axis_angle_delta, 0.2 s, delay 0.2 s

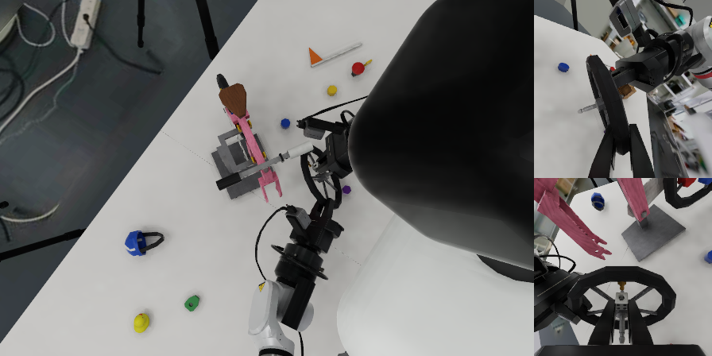R 169 -96 138, 24 65 -72, 44 -74 -51, 15. L 113 -25 133, 22 -97 -9, -66 -22 72, 16. Camera 187 109 928, 9 -13 -99, -82 -57 0

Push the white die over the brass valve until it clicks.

right position: 1.0 0.7 -0.1; rotation: -0.20 -0.78 0.59 0.2; gripper: 0.0
left position: 0.0 0.0 0.0; rotation: -0.28 0.79 0.55 0.1; gripper: 0.0
